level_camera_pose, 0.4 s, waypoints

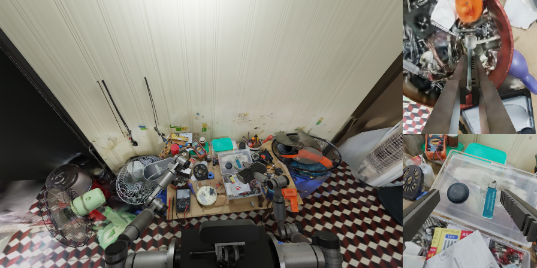R 228 1041 612, -34 60 72, 88 -8 47, 62. L -168 1232 613, 2 100 6, 95 0 -31, 4. Camera 1294, -2 76 65, 100 2 0
R557760403466560572588492547062 L458808403502600506595500469004

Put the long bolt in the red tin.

R557761403466560572588493547062 L458812403502600506595500469017
